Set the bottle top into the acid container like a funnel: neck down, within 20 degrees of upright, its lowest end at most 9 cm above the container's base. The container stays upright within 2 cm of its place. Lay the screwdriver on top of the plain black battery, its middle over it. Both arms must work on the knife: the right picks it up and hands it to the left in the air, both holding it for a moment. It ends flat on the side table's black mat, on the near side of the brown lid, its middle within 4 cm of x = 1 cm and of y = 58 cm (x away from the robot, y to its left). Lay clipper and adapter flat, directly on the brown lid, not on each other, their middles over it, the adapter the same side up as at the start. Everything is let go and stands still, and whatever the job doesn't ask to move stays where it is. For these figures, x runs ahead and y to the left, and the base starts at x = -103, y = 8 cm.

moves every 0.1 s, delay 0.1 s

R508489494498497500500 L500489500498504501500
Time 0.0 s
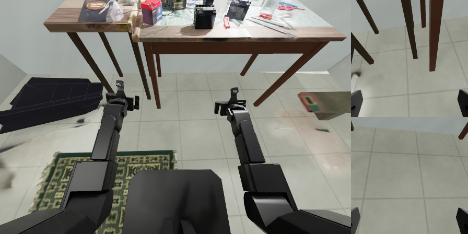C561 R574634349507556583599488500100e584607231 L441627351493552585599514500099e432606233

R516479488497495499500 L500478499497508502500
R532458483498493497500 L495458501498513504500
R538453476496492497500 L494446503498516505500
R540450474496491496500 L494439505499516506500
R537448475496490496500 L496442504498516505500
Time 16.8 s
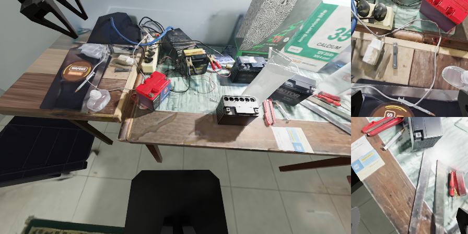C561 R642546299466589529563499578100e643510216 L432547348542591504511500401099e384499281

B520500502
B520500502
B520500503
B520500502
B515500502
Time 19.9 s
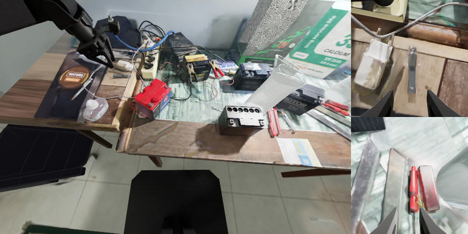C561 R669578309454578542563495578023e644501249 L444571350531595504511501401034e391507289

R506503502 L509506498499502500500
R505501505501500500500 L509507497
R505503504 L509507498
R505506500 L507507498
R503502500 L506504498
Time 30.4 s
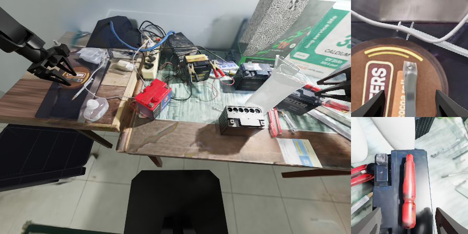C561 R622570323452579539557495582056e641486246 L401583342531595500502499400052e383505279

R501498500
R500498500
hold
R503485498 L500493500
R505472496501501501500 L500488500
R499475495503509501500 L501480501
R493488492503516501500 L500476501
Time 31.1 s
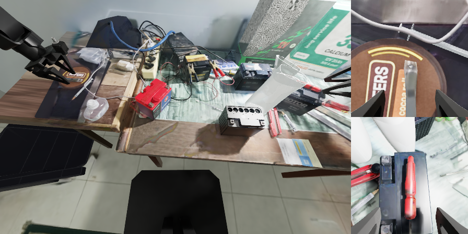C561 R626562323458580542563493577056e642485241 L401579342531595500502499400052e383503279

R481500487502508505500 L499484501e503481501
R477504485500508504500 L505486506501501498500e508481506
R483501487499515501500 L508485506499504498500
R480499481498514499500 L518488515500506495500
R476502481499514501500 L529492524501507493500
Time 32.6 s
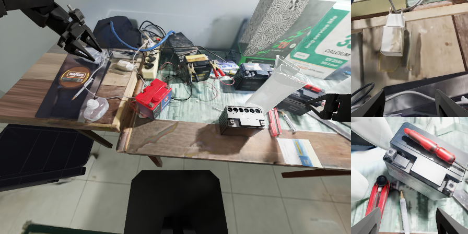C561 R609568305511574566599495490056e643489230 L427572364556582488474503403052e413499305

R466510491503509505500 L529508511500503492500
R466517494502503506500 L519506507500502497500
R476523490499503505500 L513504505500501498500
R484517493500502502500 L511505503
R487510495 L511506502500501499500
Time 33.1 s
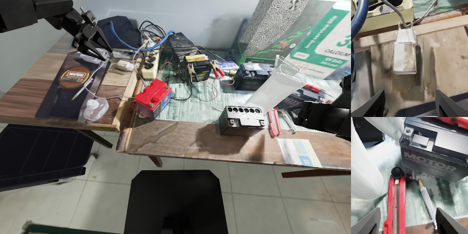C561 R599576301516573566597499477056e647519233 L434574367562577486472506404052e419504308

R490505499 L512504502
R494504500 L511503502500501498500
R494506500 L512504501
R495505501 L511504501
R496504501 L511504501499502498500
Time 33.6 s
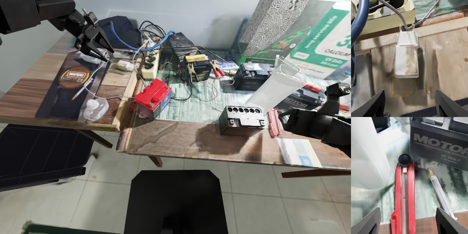C561 R595580300515574566598500478056e646526236 L435574367563577487471507404052e420504309

R497504502 L512504501
R496505502 L510506502
R499502503 L507505501
R500500503 L505504501e501505501
R502498503 L505504501
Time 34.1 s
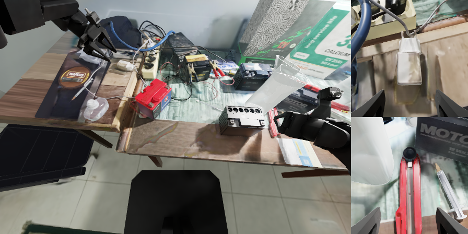C561 R594583299514574566598501478057e646529237 L437575367562577485469506405052e421505309

R502497503 L507503501
R502498503 L504503501
R502498503 L503502501
R502497503 L504500501
R501497502 L502500500
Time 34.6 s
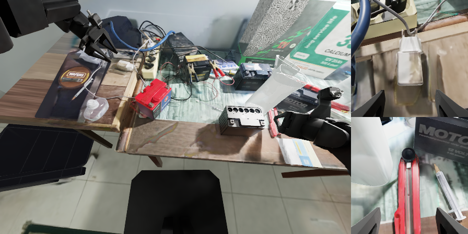C561 R594583300515574566598500478057e646529237 L439576367563576485469507405052e421506310

R500497502
R500498501
hold
hold
R500501498
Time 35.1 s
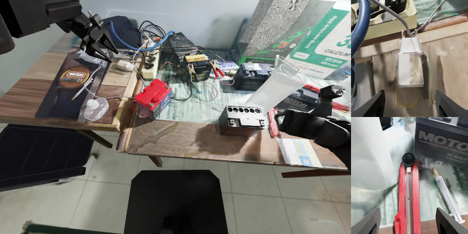C561 R594582301515573567598500478057e646530237 L439576367564576485469507405052e421507310

hold
R500510499 L505504498
R500517500499499500500 L509509497500499500500
R500517497 L510507496
R502514497 L510508494
R500512498 L509507495500500499500
R500514497499499500500 L511506494
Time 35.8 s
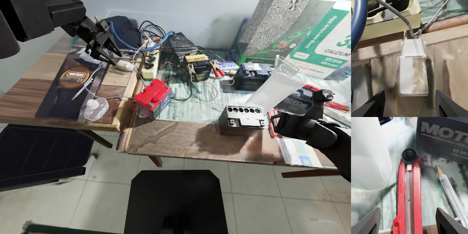C561 R594588302514573567598501478057e645532236 L443580368563576487471507405052e421508309

R500509497 L507504494
R502507496 L502503495499499499500
R500505498 L502503496
R500508497 L503504496
R500507498 L503505495
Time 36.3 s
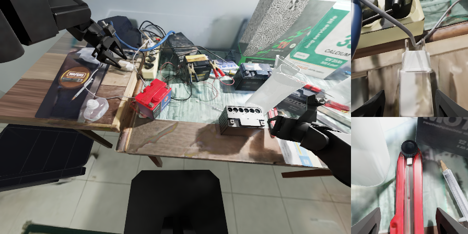C561 R594591301514572568598500479057e645534235 L447583367564576487472507404052e420510309

R501507497e498507494 L503504495
R500504498e499506494 L501501496
R499503498 L499499497
L498499497
L498498497
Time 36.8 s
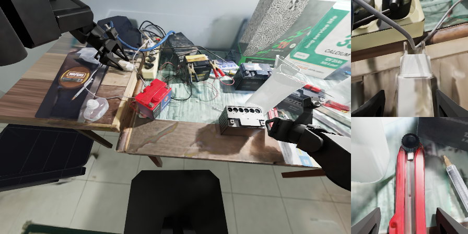C561 R594593301514573567598500480057e645536234 L448584366564576487471507404052e420511309

L498498497
L498498497
L497498498
L498498499
hold
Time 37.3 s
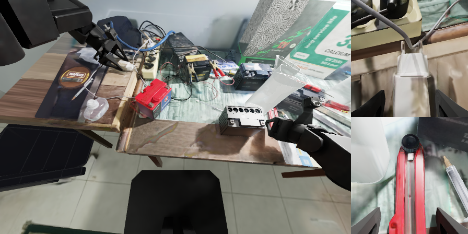C561 R594593301514573567598500480057e645536234 L447584365564575486472507404052e419511309

hold
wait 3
R500499499500500500460 L500499500500499500460
R500499499500500500460 L500499500500499500460
R500499500500500500460 L500498500500500500462
R500499500500500500465 L500499500500500500468
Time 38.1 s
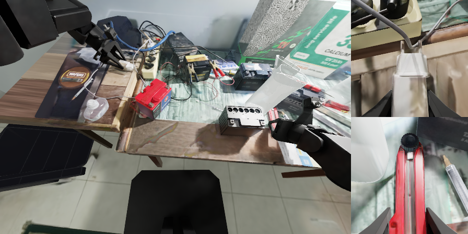C561 R594593301514573567598500480036e645535234 L447584365564575487472507404033e418511309

R500499500500500500465 L500499500500500500468
R500499500500500500465 L500499500500500500468
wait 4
R502485496500498500490 L497496502
R505471492499496500490 L493492503
R510459490500490499490 L489488505
R511455492503484499490 L486485508
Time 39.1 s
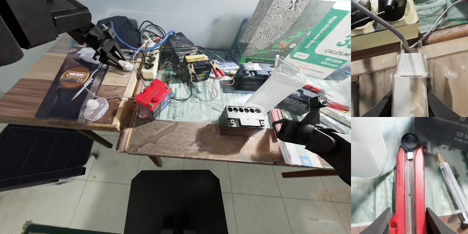C561 R595587298507574567599504486036e645521235 L446583364565574484471505404033e419510309

R512468494501489496490 L489485509502499502490
R517472498500486492490 L486484509502497502490
R506479496502483502490e464408529 L483483507501497501490
R529478491498482492490 L476480508501494501490
R531477497501483493490 L472478508502491502490
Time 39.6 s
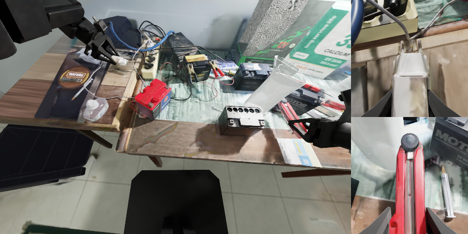C561 R598574294486573567599503517035e636474244 L440577367566574487474506404033e418508308

R526479495501484496490 L467481504502489501490
R526478495501483496490 L464483500502490500490
R526476498502483496490 L467488496501492500490
R527476499502484495490 L471490494501494499490
R524476499502483496490 L474492491501496499490
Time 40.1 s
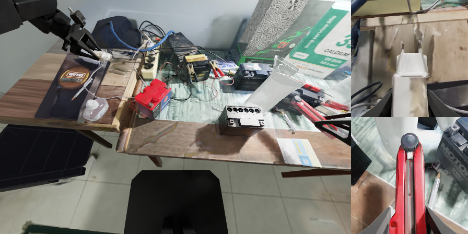C561 R604566290464573558587504550035e624455246 L424573365565576497488505401033e410505303

R521475499502483496490e490484486 L472493490501496499490
R509476502503483496490e492486485 L472493490501496499490
R494476505504483498490 L472494490501496500490
R476481506503485499490 L476495491501497500490
R468484509503488499490 L480495493501497500490
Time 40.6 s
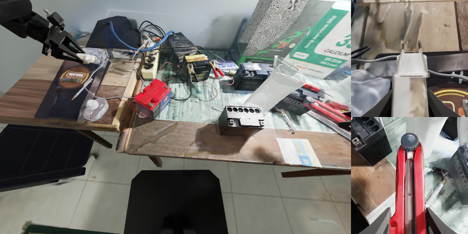C561 R604558289449573545568501573035e620450243 L410573359566575502496506400033e401504297

R459486505501487500490 L481496494501497500490
R469490500500491500490 L488495496
R470493499500492500490e497496499 L487496496
R465495500499491500490e499498501 L486497495500499501490e498495497
R455492502501489502490 L483498495500497501490
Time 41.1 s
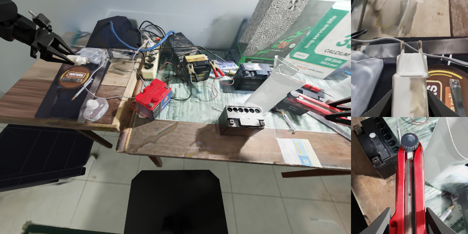C561 R590554291445574538555498584035e617448243 L404573356566575503498506400033e397504294

R466494499500492503490 L484496496501497501490
R466495498499492502490 L486499497
R464495501499492501490 L488501498501498500490
R456493500499489502490 L488504497
R468494498499492501490 L488503498
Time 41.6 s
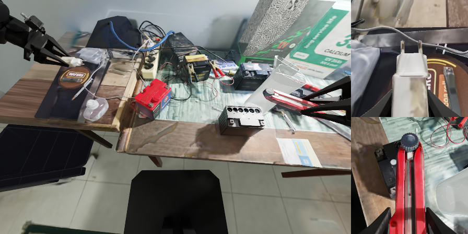C561 R573552292438573529542499591035e616448248 L400573355567574506500508400033e396504293

R469494499499492500490e496499510 L488506497499497502490
R464494499499491500490e495500513 L491508498499497502490
R456492500500489502490 L493507498
R468495496499492501490 L494505498
R470495497499491500490 L494504499
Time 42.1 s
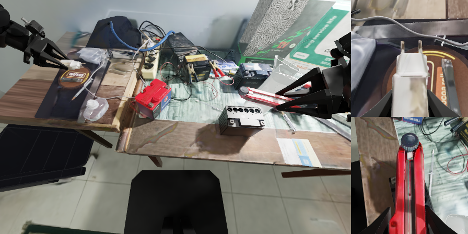C561 R558550294435573521529499596035e613448255 L398576354565575505501506400033e396505293

R465494499499491500490 L495504501
R460494499499489499490 L496505501
R470496496499491499490e485496518 L497504501
R471496497499492500490e486498517 L499503502
R468495499499492502490 L499503502
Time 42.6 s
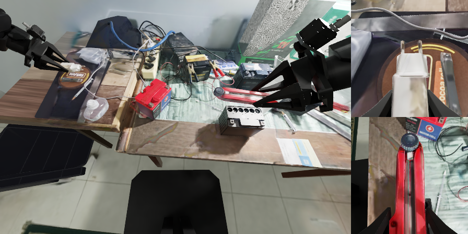C561 R543548295433573512516499599035e604446265 L397579353565576506501506400033e395507293

R469496499499491500490 L500503502
R475496500499493499490 L500503503
R482496503500496499490 L500501503
R485497502500497500490 L500502503
R487498501500496500490e492499508 L500502502
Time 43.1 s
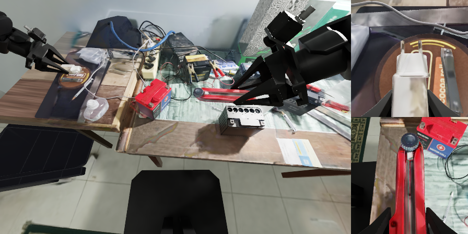C561 R532547295432573504505500600035e597445271 L396580353565576506502506400033e395508293

R488498501 L500502502
R489497502500498500490 L500501502
R491498500 L500501503
R491499501500498499490 L500501503
R491499500 L500502503
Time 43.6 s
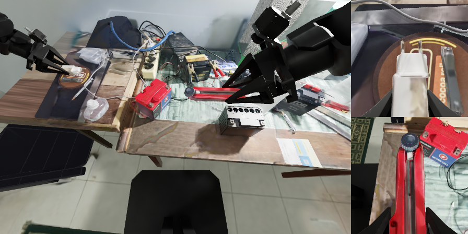C561 R528547295431573501501499600035e594445274 L395581353565576506502506400033e395508293

R492499501500498500490 L502500503
R495499501 L502500503
R498499501 L503499504
L503499503
R498499500 L502500503
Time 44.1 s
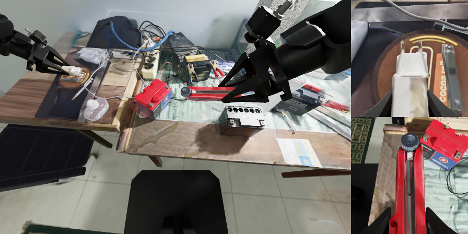C561 R526547295431573501500499600035e592445275 L395582353565576507503507400033e395509293

R498499500 L503499502
hold
hold
hold
hold
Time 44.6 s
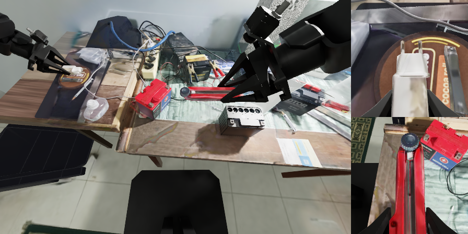C561 R526547295432573501500499600035e592445275 L396582354565576507503507400033e396509294

hold
L500499500500500500528
L500499500500500500528
L500499500500500500525
L500499500500500500506
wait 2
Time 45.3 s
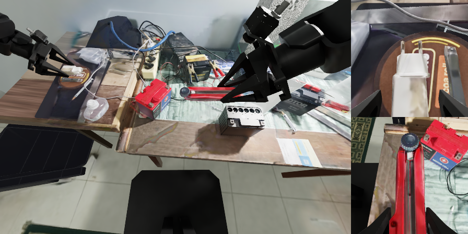C561 R526547295432573500500499600035e591445275 L396582354565576507503507400059e395507293

hold
L500486500
L500473500
L507459494
L514452488
L520463477501502498500
L524477473500503498500
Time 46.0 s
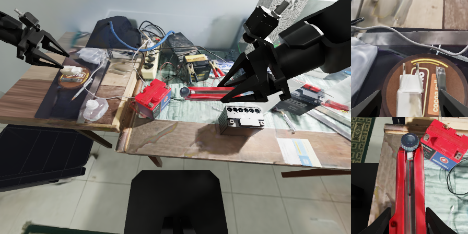C561 R526547295432573500500499600035e591445275 L401567351564576508505506400059e390501286

L529485471500504498500
L518490481501503499500
L515492480e488493481
L520493475498501501500e489489480
L518490469498503504500
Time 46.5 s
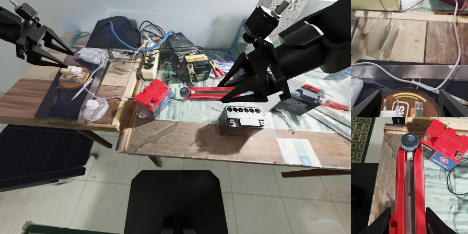C561 R526547295432573500500499600035e591445275 L414563342565576505502505400059e381499275

L511490480
L510495478
L518492475
L521489469
L514493476
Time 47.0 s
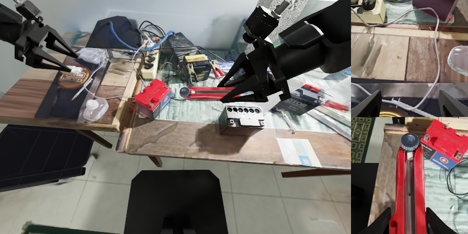C561 R526547295432573500500499600035e591445275 L424558333566575505503505400059e378494268

L515495475498502501500
L519493474
L523489468500503501500
L516493476
L517495476
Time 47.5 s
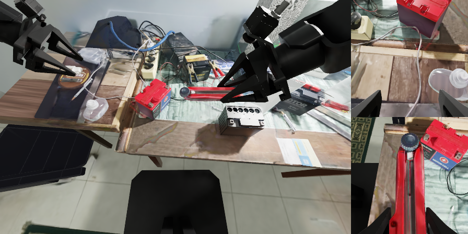C561 R526547295432573500500499600035e591445275 L434554324566575503500504400059e376491262

L520493475499500501500e491506484
L526489467e490508481
L518493477
L519495474498503499500
L522492474
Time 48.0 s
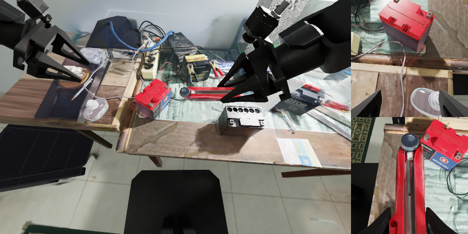C561 R526547295432573500500499600035e591445275 L444551316565576503502502400059e374492257

L526490468
L516493476e494506489
L518494477499503500500e495507493
L524492477
L531491471
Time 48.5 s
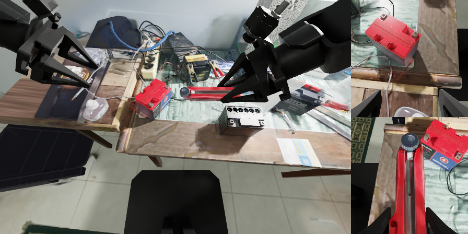C561 R526547295432573500500499600035e591445275 L454547307565576501502500400059e373492256

L521493477500503500500
L522492480501503501500
L529491484
L538489477501505500500
L525492481501506500500
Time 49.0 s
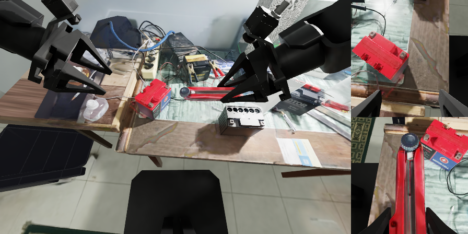C561 R526547295432573500500499600035e591445275 L467545301565576501503499400059e375490259

L524494485501504501500e507497514
L530494491e511496521
L540495484500505500500
L526499484499505500500
L524498489500504500500
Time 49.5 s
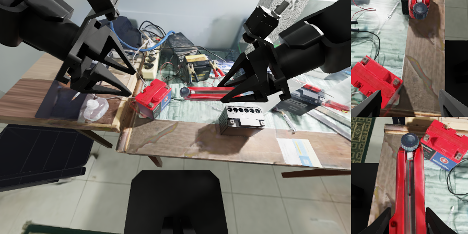C561 R526547295432573501500499600035e591445275 L481542297564577500500500400059e382487270

L530499494
L539498491500503501500
L525500489499504501500
L523502490500504500500e517501521
L527503495e520503525
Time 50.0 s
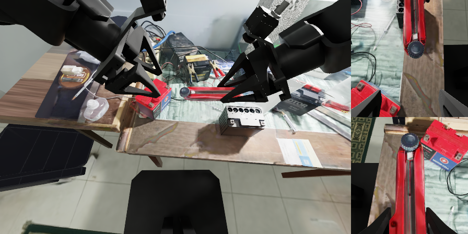C561 R526547295432573501500499600035e591445275 L494542299564577502502501400059e392483282

L530504490499503500500
L524504489500504501500
L517505493
L515506493
L511505494
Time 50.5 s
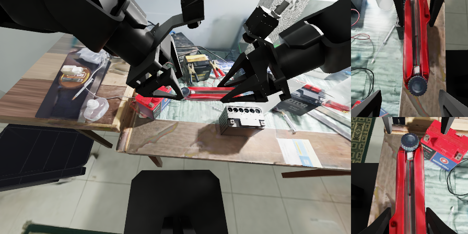C561 R526547295432573500500499600035e591445275 L506544298564577500500500400059e401484291

L508504495
L507503496
L507503496
L507503497e506505507
L507503497e505506507
